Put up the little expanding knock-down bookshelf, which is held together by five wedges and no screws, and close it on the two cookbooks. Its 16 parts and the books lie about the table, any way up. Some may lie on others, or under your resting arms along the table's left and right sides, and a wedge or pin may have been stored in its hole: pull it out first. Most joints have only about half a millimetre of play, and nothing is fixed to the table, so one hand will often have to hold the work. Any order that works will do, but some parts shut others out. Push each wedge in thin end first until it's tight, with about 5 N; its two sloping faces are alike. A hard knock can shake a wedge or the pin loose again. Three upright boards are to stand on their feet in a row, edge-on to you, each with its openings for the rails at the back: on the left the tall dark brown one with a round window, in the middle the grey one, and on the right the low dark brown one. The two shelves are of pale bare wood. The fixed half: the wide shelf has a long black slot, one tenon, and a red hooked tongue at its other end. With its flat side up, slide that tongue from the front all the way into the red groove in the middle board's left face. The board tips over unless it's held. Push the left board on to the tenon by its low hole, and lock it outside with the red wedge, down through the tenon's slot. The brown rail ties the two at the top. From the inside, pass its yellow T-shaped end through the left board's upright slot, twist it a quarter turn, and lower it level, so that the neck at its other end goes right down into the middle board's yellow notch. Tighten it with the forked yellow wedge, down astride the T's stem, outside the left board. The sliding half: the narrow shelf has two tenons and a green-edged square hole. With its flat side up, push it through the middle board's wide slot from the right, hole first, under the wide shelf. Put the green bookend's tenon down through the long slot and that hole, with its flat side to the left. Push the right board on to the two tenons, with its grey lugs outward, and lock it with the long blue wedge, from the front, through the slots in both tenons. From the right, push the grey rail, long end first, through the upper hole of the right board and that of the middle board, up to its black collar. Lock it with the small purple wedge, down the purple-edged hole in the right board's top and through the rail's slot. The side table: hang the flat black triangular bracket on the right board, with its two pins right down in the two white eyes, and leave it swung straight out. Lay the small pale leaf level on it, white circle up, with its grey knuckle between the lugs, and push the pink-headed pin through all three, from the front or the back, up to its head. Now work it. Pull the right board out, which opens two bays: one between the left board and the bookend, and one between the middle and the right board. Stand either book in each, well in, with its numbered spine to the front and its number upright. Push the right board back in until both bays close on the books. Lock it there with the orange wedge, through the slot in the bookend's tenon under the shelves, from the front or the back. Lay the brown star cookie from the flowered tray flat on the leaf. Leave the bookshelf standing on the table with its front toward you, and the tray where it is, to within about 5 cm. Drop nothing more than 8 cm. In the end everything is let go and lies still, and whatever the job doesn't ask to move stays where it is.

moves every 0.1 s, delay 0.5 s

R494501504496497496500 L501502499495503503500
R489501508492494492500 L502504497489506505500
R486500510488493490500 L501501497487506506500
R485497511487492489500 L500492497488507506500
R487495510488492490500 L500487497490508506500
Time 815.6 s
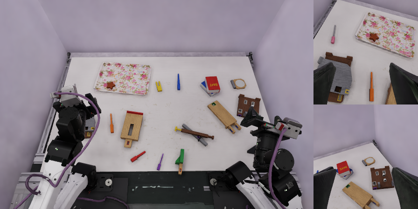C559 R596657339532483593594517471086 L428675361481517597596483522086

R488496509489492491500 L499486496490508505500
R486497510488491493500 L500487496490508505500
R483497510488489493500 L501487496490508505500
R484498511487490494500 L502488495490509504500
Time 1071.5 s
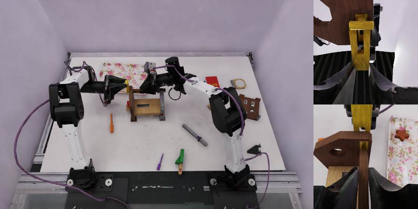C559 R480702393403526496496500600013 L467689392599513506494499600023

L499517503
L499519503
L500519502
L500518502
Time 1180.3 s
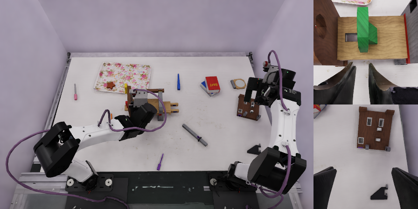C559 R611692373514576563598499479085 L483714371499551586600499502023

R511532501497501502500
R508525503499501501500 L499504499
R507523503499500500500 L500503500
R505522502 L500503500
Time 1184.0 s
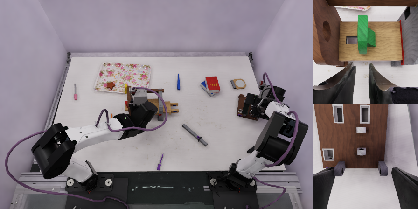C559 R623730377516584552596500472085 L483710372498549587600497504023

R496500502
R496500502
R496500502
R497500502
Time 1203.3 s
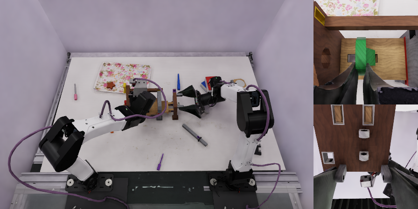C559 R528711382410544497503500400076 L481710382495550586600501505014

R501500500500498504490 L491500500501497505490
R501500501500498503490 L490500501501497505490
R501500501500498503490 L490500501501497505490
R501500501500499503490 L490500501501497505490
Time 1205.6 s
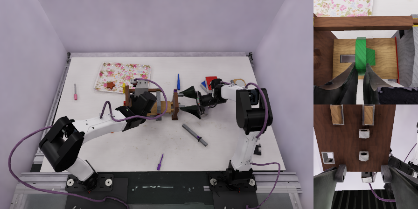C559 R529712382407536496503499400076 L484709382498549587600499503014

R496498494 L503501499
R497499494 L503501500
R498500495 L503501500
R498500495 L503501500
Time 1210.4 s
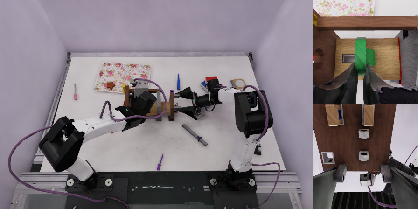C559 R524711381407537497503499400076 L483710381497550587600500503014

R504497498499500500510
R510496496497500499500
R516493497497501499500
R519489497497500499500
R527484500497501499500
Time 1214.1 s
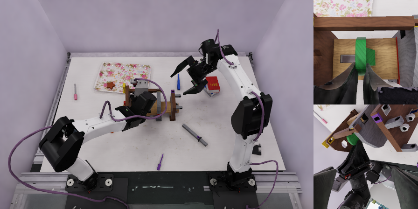C559 R525686389443581514561553440085 L484710381499550587600498502014

R519499525521499482500
R519497527522500482500
R520494529522501482500
R521494530523501482500
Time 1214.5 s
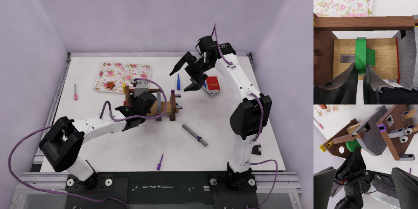C559 R525685393451584524569555453085 L484710381499550587600499502014

R521493531523502482500
R521494533523502482500
R522496533523503482500
R523501533523503481500
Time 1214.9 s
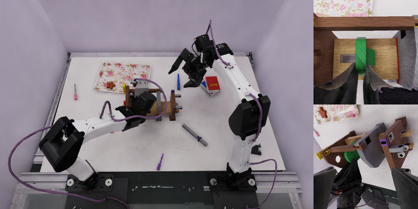C559 R524685397456583534575555464085 L484710381499550587600499502014

R524505533522504481500
R525509533521505480500
R526507534522505480500
R527514535522505477500
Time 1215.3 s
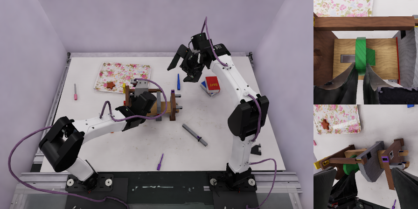C559 R524684404461579547581554476085 L484710381499550587600499502014

R528522535521506475500
R528531530517506474500
R528538525513505474500
R528546521509505474500
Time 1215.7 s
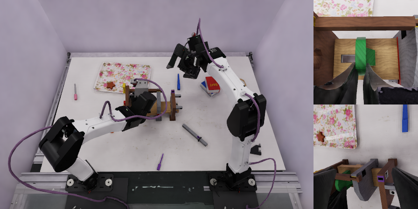C559 R524688412469574560587547488085 L483710381498550587600499503014

R528541517506506478500
R528545511502506479500
R528543506501506480500
R527542504500505480500
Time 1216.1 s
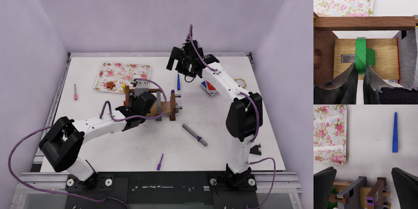C559 R525694418477569569593537495085 L483710381498550587600499503014

R526537502499505482500
R526534501498505483500
R526529500498506485500
R527527499498506486500
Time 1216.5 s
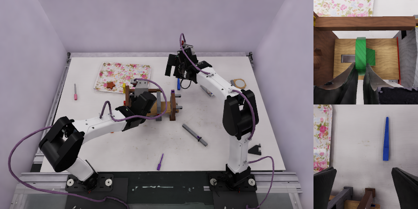C559 R525705420484568571597524499085 L483710381498550587600499503014

R526526499498506486500
R526526499498506486500
R526524499499506486500
R526523499499506486500
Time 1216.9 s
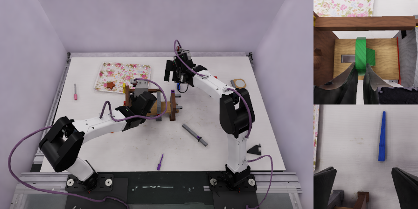C559 R525713420488571570599517500085 L483710381498550587600499503014

R527523499499506487500
R527522500499506487500
R527521500499506487500
R527518500499506487500
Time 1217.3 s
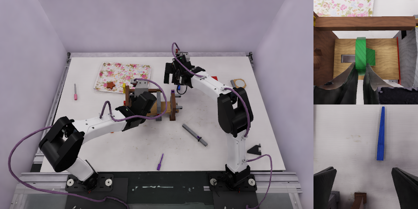C559 R526717419490572568599513501085 L483710381498550587600499503014

R526515500500506488500
R526513500500507489500
R526513500500507489500
R526512500500507489500
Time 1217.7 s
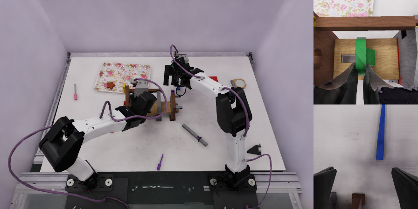C559 R526720418491573567599511502085 L483710381498550587600499503014

R524511500500506490500
R519507501500505492500
R514503502501504494500
R510500502501503496500
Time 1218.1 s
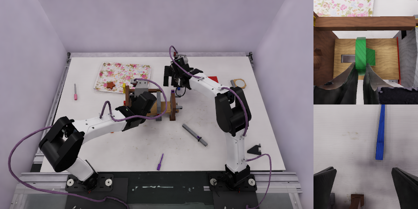C559 R526721418492574567600509502085 L483710381498550587600499503014

R507499501501502498500
R504500501
R502500500
R501498501
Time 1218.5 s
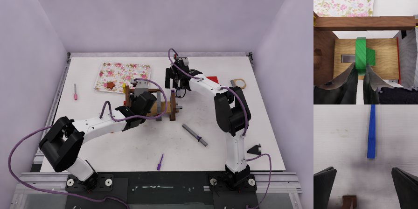C559 R529724418498574567600503499085 L483710381498550587600499503014

R500498501
R500498501
R500498501
R499498501
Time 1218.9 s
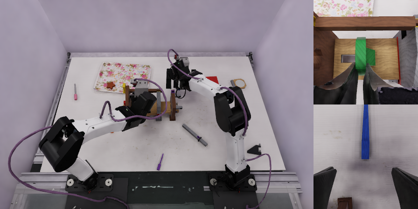C559 R531725418502574567600499497085 L483710381498550587600499503014

R499498501
R498498500
R498498500
R498498500
R498506507501500501460
R498512513501500501460
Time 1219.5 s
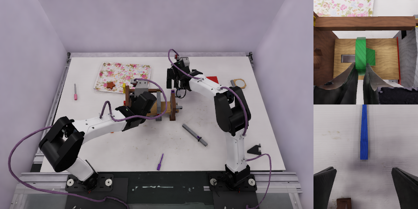C559 R532725418503574567600499497085 L483710381498550587600499503014

R498515515501500501460
R499520514500500501483
R498515513500499501488
R496508513
R495504513
R494504512
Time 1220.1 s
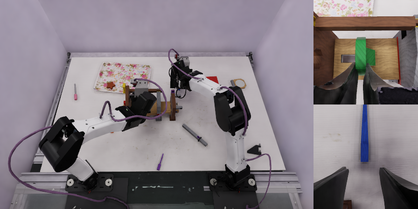C559 R532726419502573568600500497045 L483710381498550587600499503014

R494504512501499501500
R494504512
R494503513
R495500511
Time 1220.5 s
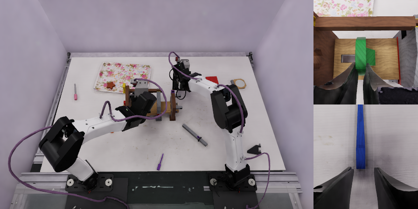C559 R533732421504575567600499496031 L483710381498550587600499503014

R495498510
R495495509
R494494509
R494494509
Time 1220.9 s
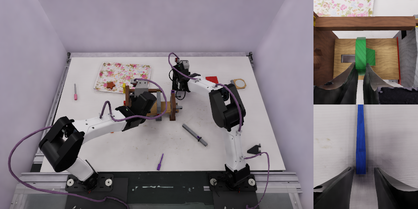C559 R533735422504575566600499496031 L483710381498550587600499503014

R494495508
R495496507
R498499503
hold
hold
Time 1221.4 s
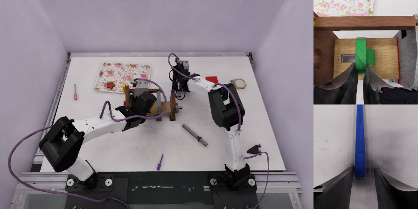C559 R533736423504575566600499495031 L483710381498550587600499503014

hold
hold
R500500500500500500469
R500500500500500500469
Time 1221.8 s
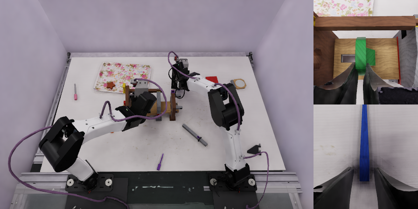C559 R532735425502574567600500496031 L483710381498550587600499503014

R500500500500500500480
R500500500500500500487
R500499500500500500487
R500499500500500500487
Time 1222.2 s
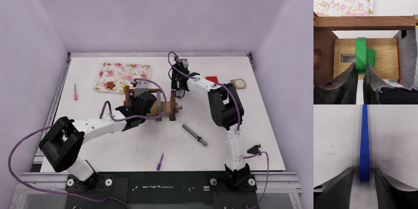C559 R532735425502574567600500497026 L483710381498550587600499503014

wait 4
L500500500500499500525
L499501499499499500525
L498498495499499501523
L497496491
L498490488
L498484486
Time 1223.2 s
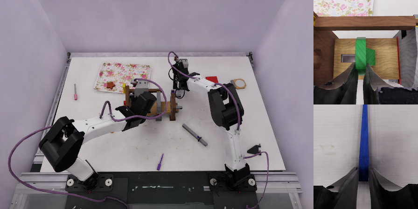C559 R532735425502574567600500497014 L483710381498550587600499503014

L500473482
L500465480503498498500
L504455490507500497500
L506448500511501497500
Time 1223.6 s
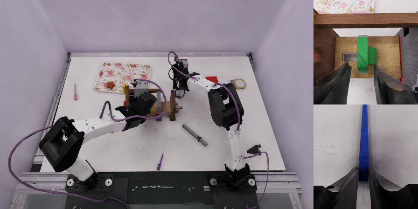C559 R532735425502574567600500497014 L483711380498552585600501502038

L508445509513502498500
L506456509511502500500
L506454512513502498500
L507450513517503496500
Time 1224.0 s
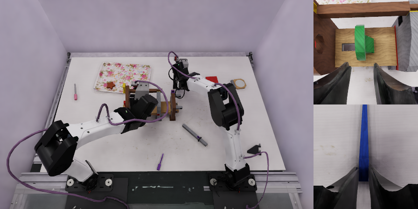C559 R532735425502574567600500497014 L484706375500552585600500500038

L509445515519503494500
R503489497498500498490 L507440516521503492500
R506479495497501497490 L504440515522502491500
R503464496499501497490 L500445512521501492500
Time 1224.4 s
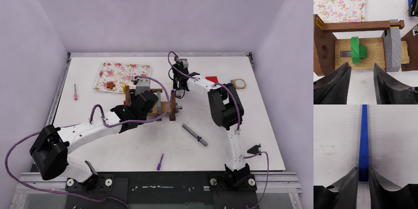C559 R532735425502574567600500497014 L487696376503546589600497497038

R501454497501502498490 L497452509520500492500
R499446497503503498490 L493461507518499494500
R500453497504503499490 L492475505513498497500
R495448495506503500490 L490477505512497497500
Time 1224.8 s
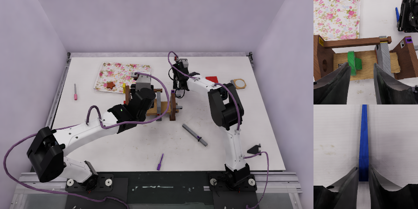C559 R532734425502575567600500497014 L490685379509534594600494492038

R491447491507504501490 L488476505512496496500
R486441490508504502490 L485474504513496495500
R486447491508504502490 L485477503511496496500
R484445488509505504490 L484476502512496496500
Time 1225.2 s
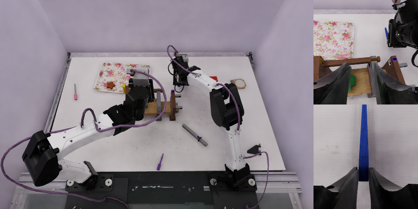C559 R532726426504576565600498496014 L491673381513517598599488489038

R485446486509506505490 L483477501512495495500
R483445483509507506490 L481478500513495495500
R486450486509506506490 L482480500511495496500
R484449483509506507490 L480480499512495495500
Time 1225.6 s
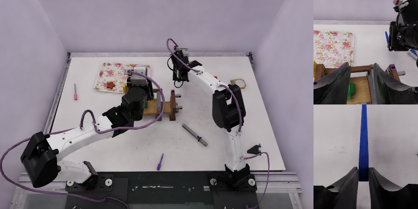C559 R530716425504573568600499496014 L490669382513507599598486489038

R483450480509506508490 L479480497512494495500
R480448476510506509490 L476482496513493494500
R485454480509506508490 L479484497511494495500
R482454477509506509490 L477490495510493495500
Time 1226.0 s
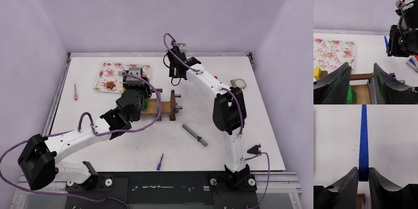C559 R525705423503570571600502494014 L487665382510498599598483490038

R482456475508506510490 L474496494509493495500
R479456471508506511490 L471502492509492495500
R486460476508506510490 L475500493508493496500
R484460472508505511490 L478506494506493498500
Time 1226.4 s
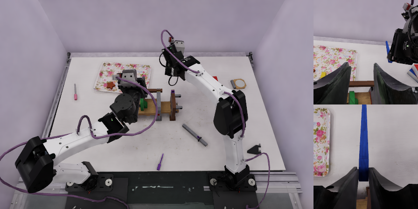C559 R517694417499566576599509493014 L482661381505487599598479492038

R484463468507505512490 L480514493504494499500
R481466463506504512490 L479524492502494500500
R488476469504505510490 L483521494502495501500
R488485468502503508490 L486522495500496502500
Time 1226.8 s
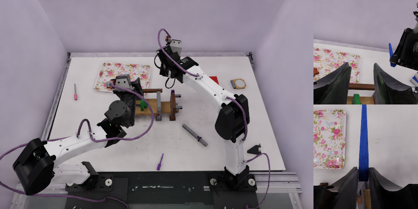C559 R512688412496563578599515492014 L477662379500482598597477496038

R491492468500503507490 L489525496499497503500
R491495465500503507490 L489536495496498506500
R490492463500502508490 L490542495495498507500
R488492457500501509490 L492543496494499508500
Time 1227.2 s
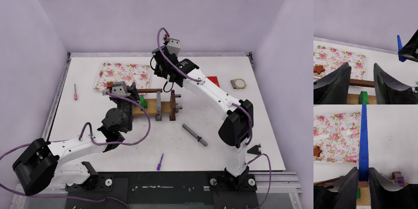C559 R505677404490557581596526494014 L472668377495479598597476500038

R487494453499500509490 L494541496493500508500
R488498451499499509490 L495540496493500509500
R493499464499501507490 L496529497495500506500
R495504465499500506490 L497526497495501505500
